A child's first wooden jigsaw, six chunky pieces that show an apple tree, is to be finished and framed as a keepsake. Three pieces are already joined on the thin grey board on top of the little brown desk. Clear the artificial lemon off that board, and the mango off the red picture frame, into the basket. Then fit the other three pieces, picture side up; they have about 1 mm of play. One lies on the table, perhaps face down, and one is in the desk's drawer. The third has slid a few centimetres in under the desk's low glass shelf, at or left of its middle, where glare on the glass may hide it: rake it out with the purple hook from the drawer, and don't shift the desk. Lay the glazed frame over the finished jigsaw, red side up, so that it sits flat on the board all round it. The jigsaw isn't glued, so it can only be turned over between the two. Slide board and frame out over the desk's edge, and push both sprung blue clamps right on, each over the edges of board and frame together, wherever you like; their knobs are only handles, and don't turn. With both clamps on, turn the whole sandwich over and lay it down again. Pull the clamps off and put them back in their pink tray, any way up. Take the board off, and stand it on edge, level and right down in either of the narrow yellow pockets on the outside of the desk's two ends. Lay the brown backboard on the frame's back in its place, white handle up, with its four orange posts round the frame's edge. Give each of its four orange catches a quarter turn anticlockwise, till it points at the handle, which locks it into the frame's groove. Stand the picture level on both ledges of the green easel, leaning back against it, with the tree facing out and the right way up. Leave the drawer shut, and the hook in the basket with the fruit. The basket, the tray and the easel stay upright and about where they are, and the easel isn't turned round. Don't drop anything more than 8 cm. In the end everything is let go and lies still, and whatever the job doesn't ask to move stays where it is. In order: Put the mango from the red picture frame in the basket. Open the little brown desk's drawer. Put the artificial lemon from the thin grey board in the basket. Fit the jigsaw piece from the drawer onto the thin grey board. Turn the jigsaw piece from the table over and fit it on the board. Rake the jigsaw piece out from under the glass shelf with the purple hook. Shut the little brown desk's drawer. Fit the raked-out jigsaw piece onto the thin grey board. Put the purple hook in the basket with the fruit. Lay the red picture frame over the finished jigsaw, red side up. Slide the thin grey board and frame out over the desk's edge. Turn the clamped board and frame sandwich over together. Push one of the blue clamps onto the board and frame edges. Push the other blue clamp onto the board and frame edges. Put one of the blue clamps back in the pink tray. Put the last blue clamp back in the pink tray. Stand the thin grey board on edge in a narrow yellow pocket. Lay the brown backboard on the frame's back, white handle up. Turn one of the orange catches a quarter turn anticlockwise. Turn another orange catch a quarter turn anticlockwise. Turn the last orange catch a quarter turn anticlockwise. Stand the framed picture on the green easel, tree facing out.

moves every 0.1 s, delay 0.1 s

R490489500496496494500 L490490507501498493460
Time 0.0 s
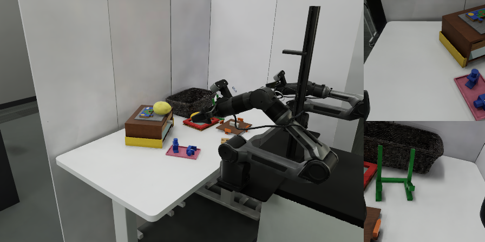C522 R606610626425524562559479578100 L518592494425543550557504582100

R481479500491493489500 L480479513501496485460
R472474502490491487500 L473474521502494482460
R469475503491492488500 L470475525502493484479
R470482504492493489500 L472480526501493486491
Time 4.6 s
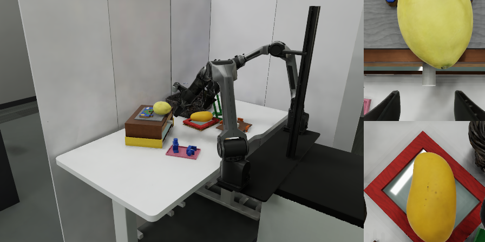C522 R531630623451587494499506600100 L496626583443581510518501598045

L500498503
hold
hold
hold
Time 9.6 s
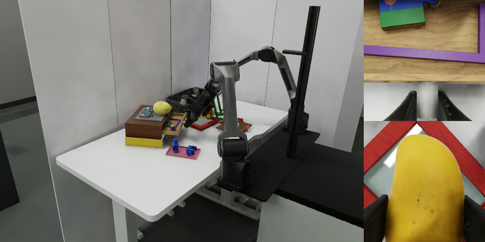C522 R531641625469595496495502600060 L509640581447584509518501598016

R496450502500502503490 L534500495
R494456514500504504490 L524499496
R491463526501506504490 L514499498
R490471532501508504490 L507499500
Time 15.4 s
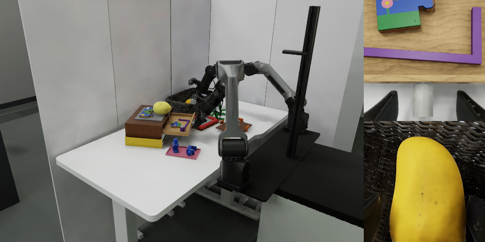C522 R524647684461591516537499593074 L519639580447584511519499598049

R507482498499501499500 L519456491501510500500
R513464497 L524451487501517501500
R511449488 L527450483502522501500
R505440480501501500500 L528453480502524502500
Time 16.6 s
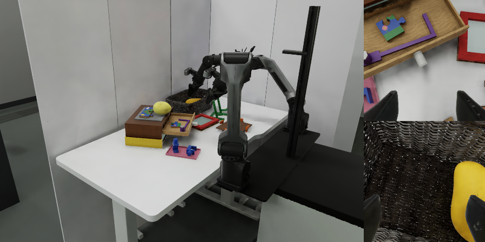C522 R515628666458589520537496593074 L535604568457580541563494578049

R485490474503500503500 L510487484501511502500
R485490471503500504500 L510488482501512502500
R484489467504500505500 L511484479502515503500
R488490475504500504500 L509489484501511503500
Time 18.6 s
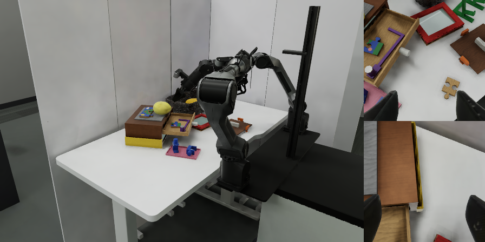C522 R494617614436574521527497596074 L543586541483567573597499523049

R497488470500497505500 L504500494502507502500
R498488467500496506500 L503501498501503500500
R499488464499496506500 L504503499
R499489470500497505500 L504502500
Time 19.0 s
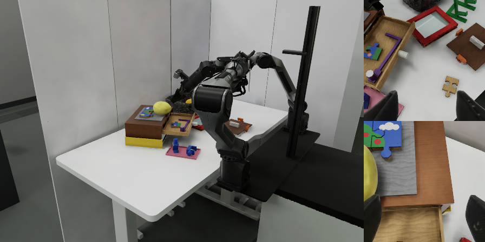C522 R493615603432571517523499597074 L543585539486564575599501517049

R500490474500497505500 L503502500
R501490479500498504500 L502501500
R502490481500498504500 L502501500
R502491483500498503500
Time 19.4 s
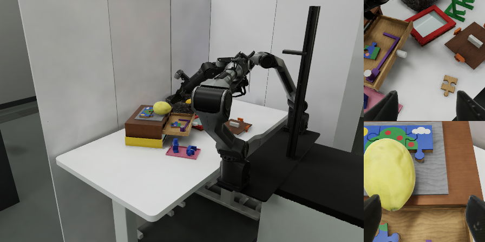C522 R492613594428568514520501598074 L544586538487564576599500516049

R502492486500498503500
R501493489500498503500
R501493490
R502493491
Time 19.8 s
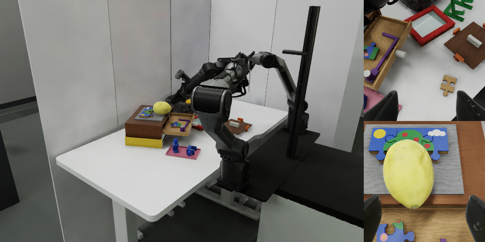C522 R492612589426567512518502598074 L544586538488564576599500516049

R502494491500499502500
R502493491
R502494495
R502495497
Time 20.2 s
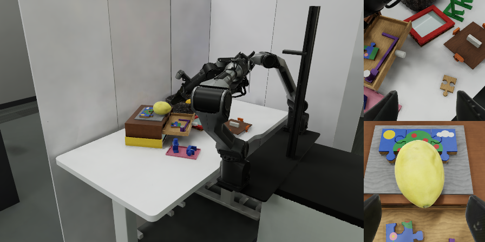C522 R492611586426566510517503599074 L544586538488564576599500515049

R502495500
R502495501
R502495500
R501495500
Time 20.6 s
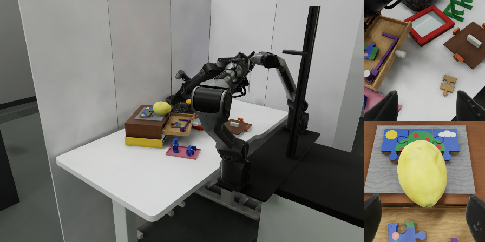C522 R492611586425566510517503599074 L544586538488564576599500515049

R501496500
R501497500
hold
hold
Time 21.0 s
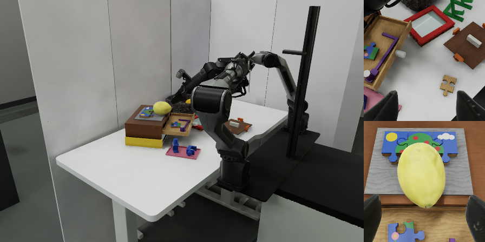C522 R493610586425565511517503599074 L544586538488564576599500515049

hold
hold
R487509502499500501525
R477516504498501501525
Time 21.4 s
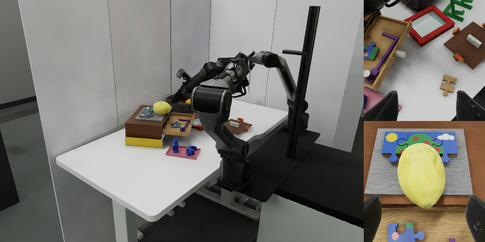C522 R492610586425565511516503599080 L544586538488564576599500515049

R475518505498501501514
R478521505
R481520507
R482517507
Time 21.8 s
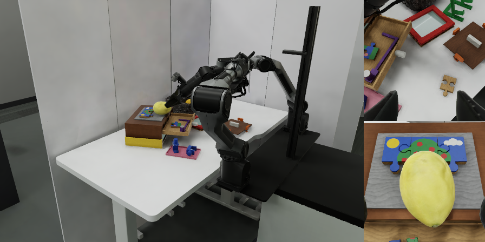C522 R486614585424564510517505599099 L544586538488564576599500516049

R487513506499501499500
R489512506
R491511506
R491512506
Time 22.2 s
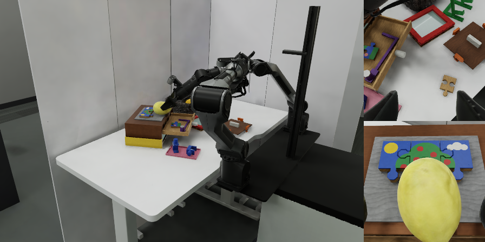C522 R482617586423563509516505598099 L544586538488564576599500516049

R492513506
R493513507
R493513507
R495512507
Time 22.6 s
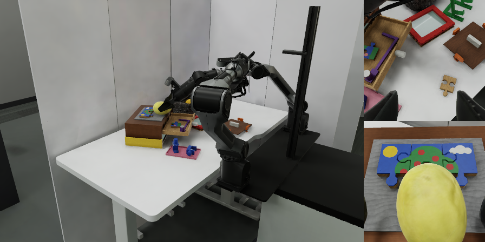C522 R479619586423563509516506598099 L544586538488564576599500516049

R497510506
R499508506
R500507506
R500507506
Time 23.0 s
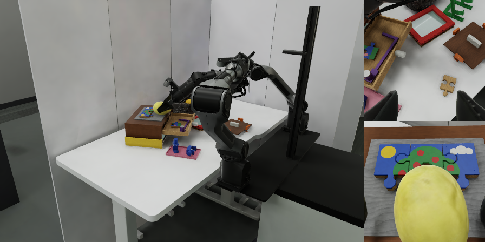C522 R478620586423563509516506598099 L544586538488564576599500516049

R500507506
R500506505
R500504503
hold
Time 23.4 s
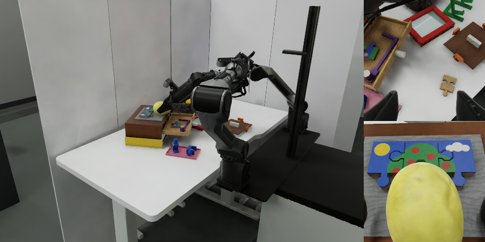C522 R478622588424565510517505598099 L544586538488564576599500516049

hold
hold
hold
R500500500500500500460
R500500500500500500460
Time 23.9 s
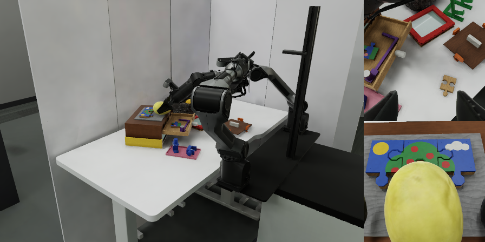C522 R478622588424565510517505598092 L544586538488564576599500516049

R500500500500500500462
R500500499500500500482
R500500499500500500490
R500500500500500500492
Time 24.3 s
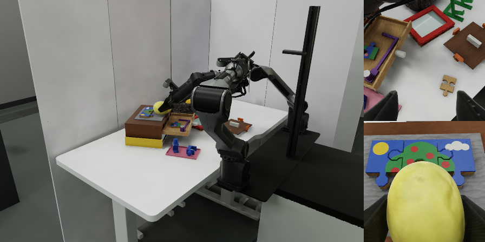C522 R478622588424565510517505598056 L544586538488564576599500516049

R500500499500500500492
R500500500500500500492
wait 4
R506481503
R511463506
R513465520500502499490
R513472534500504499490
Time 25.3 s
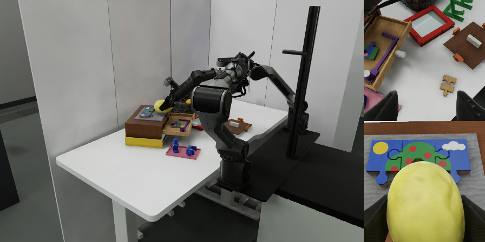C522 R480618588426566510518505598056 L544586538488564576599500516049

R511483543501505499490
R512494547501505498490
R513499546501504497490
R513500544501504497490
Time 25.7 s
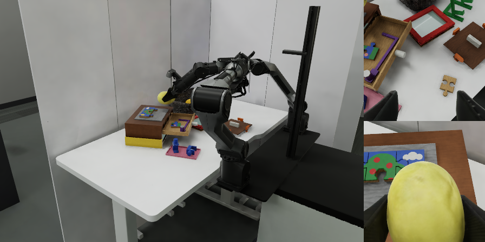C522 R483614602428567514523504597056 L544586538488564576599500516049

R514500542501504497490
R515502541500504497490
R517504541500504496490
R513502528500503497490
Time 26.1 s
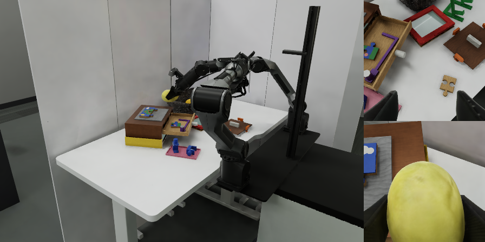C522 R487616616432571518528502596055 L544586538488564576599500516049

R514502528500503497490
R516503530500503497490
R518505536500503496490
R514502528500503497490
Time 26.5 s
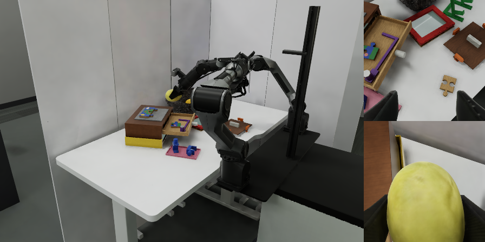C522 R491619626436574520531501595055 L544586538488564576599500516049

R515502528500503497490
R518503529499503497490
R522505533499504496490
R517502525499503498490
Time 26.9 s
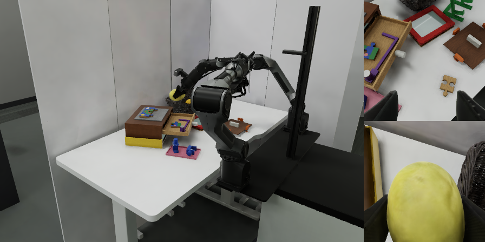C522 R496621636440576522535500594055 L544586538488564576599500516049

R518502527499503498490
R520502528499503497490
R523503532499504497490
R526507536499505497490
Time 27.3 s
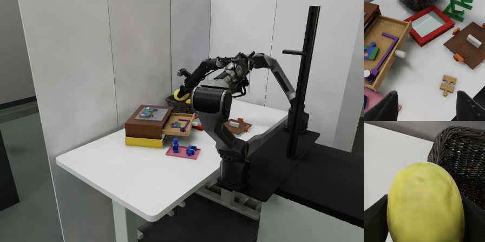C522 R502624645444579524539500592055 L544586538488564576599500516049

R526511536499504497490
R523512532499504497490
R512518525
R502522518
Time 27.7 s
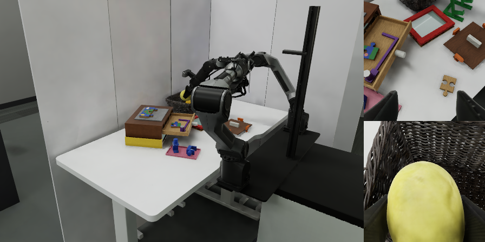C522 R510628657449582525544499590055 L544586538488564576599500516049

R496526513
R496521507
R496517505
R494513504
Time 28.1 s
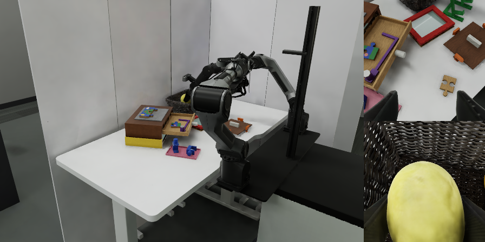C522 R511636660450583525544499590055 L544586538488564576599500516049

R494512504
R494511504
R494507505
R494505505
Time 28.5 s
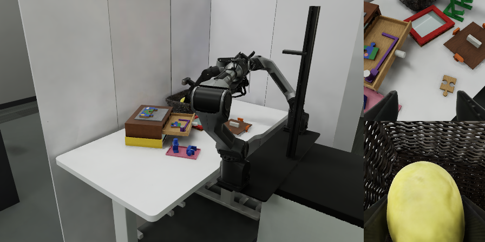C522 R510640661450583525544499590055 L544586538488564576599500516049

R494504505
R494505504
R494504504
R496501503
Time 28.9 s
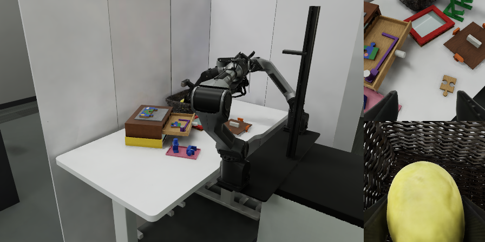C522 R509644662450583525544499590055 L544586538488564576599500516049

R497498503
R497497502
R497497502
R497496502
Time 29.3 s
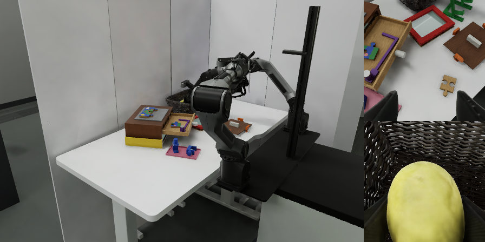C522 R508644662450583525544499590055 L544586538488564576599500516049

R498497502
R499498502
hold
hold
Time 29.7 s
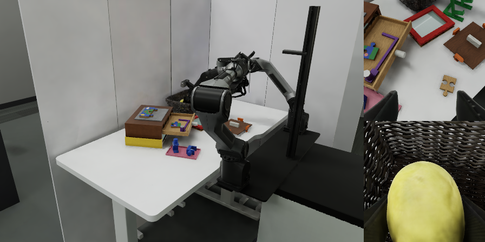C522 R508644662449582525544500590055 L544586538488564576599500516049

hold
hold
R500499500500501500516 L500509506493502503510
R500499500500501500516 L501518512487505506510
R500500499500501500511 L501526520482509507506
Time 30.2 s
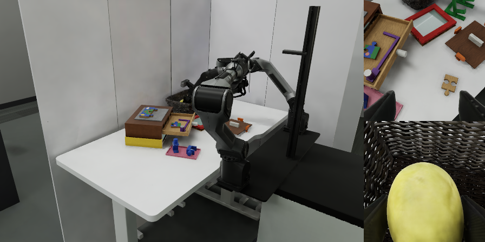C522 R508644662449582525544500590064 L544587539487566574599503516056

L502529524480511505500
R505487496 L497529528482511502500
R510474492 L492529531485511500500
R513467490500499498500 L490525529488510498500
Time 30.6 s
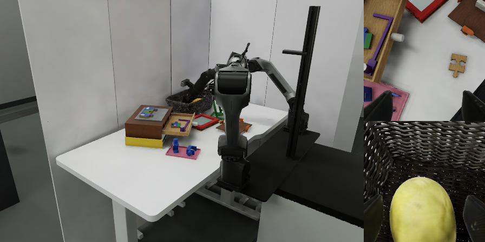C522 R508643663448582526545500589070 L543596545488579560599511506059

R515467485500497497500 L486522529492508496500
R516471480500494495500 L481520529494507496500
R516474475500492494500 L477520530496506495500
R513485469500488493500 L472519528498505496500
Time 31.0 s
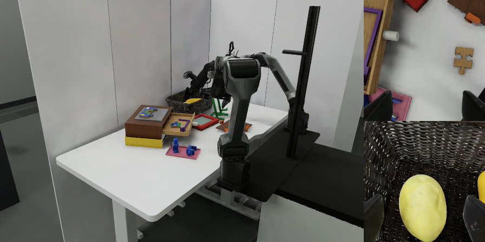C522 R512630660448581526543499590070 L537607554495588548600508496059

R510495465500485492500 L469518526500504495500
R508503462500484492500 L467517524501503496500
R508506461500483492500 L465516522502502496500
R508505462500483492500 L463515519503501497500
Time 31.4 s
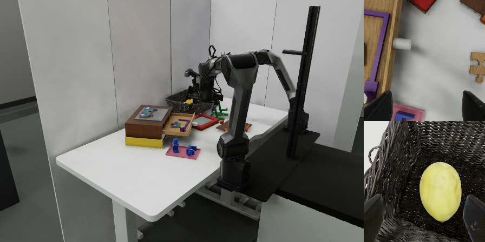C522 R514627651450584520530496595070 L527614561501589545600503492059

R508504463500483492500 L461514518504500498500
R509504463500483493500 L460514515505499499500
R511504463499483493500 L458514512505498499500
R511504463499482493500 L458513510505498499500
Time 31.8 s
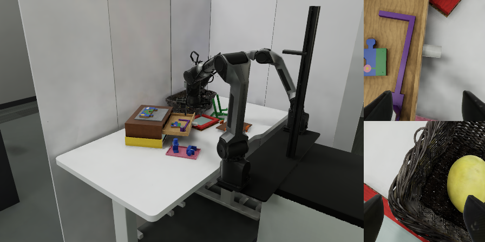C522 R515627642452587513515493599070 L516619565503588547600500492059

R512504464499482494500 L457513507505498500500
R512503463500482494500 L457513505505497501500
R513503463500482494500 L456513503505497501500
R515503459500480494500 L470508503504498501500
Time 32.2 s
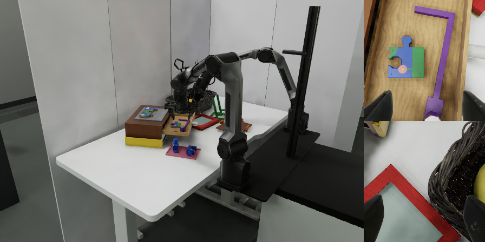C522 R517628631455589504494493600070 L501626566502586551600500495059

R517503454499477494500 L483503504503499500500
R519503451499475494500 L494499504
R521503450499474494500 L497498504
R523502451499474494500 L498498504
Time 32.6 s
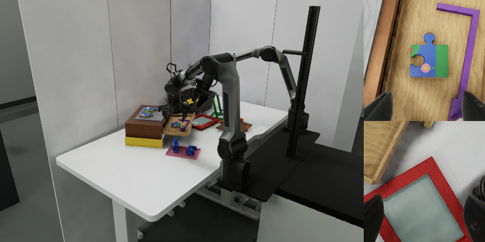C522 R521628619459591494470493595070 L496627566501585552600501496059

R524502452499473495500 L498498504
R525501452498473495500 L498499503
R526501453498473496500
R527502454497473496500
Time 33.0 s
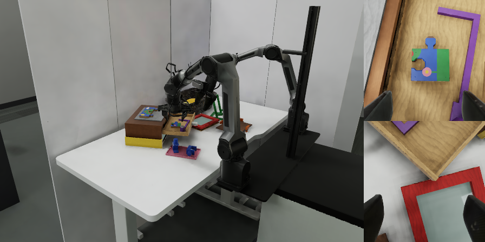C522 R526627606464592484448494585070 L495627567501585553600501496059

R529503455497473497500
R529508456497474498500
R528512456497474498500
R528518459496475498500
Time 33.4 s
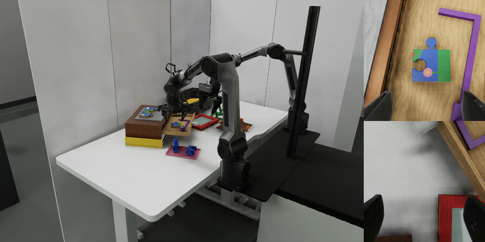C522 R534628592472592473424497565070 L495627568501584554600500497059

R527523461496476498500
R523520470496481499500
R522522472497483500500
R523526474497483499500
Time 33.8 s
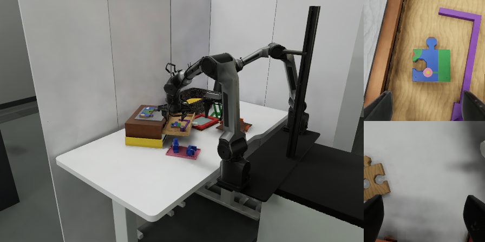C522 R541634582480591464411499545070 L495627568501584554600500497059

R523528474497483499500
R518521480498488498500
R517520484498490498500
R518518485498492498500
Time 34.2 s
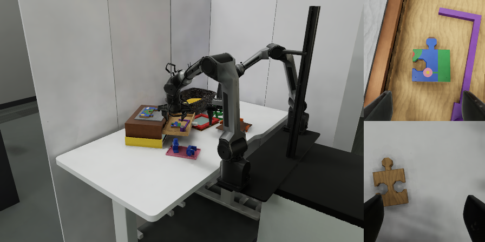C522 R546640576485590460405498531070 L495627568501584554600500497059

R519519486498491498500
R518517487498492498500
R515515488498493498500
R514513490498495498500
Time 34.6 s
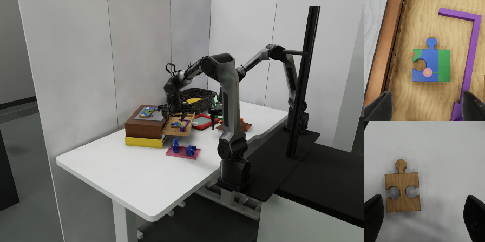C522 R549644573487590458403498524070 L495627568501584554600500497059

R513512490498495497500
R513512491498495497500
R513512490498495497500
R514511491499495497500
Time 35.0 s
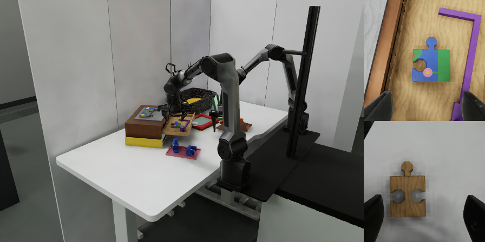C522 R550646571488589457402497520070 L495627568501584554600500497059

R512509492499497497500
R510507494499498497500
R509506495499499497500
R508506495498499497500
